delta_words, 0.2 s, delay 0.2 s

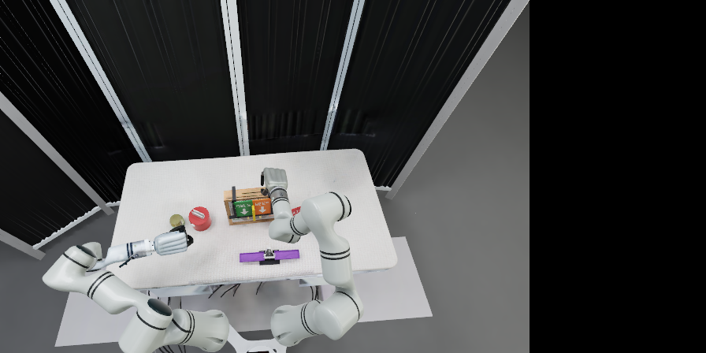R -23 967 591, -62 78 10, -3 -15 99, 11, tips -14 100 104, -31 112 131, -29 87 77, -41 86 60, -60 81 54. L -324 1069 446, 7 85 52, 99 1 -14, 12, tips 14 97 106, 40 109 135, 36 84 80, 49 85 63, 64 81 53. Camera 1233, -1 83 55, 100 1 0

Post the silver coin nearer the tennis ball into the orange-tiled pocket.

R right 20 up 8 near 8 tipaway 0 open 5t500500500i500499500l500500500 L right 0 tipaway 0 open 4t500500500i500500500l500500500
